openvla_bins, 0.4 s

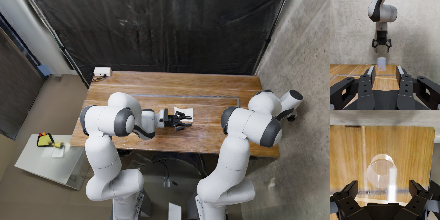R 673 98 1230, 1 54 84, -5 84 -54, 85. L 151 72 1180, 100 2 -3, -4 84 -54, 37. Camera 1246, -1 -53 -85

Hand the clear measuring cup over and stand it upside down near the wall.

128 128 128 128 128 128 255 128 128 128 128 128 128 109
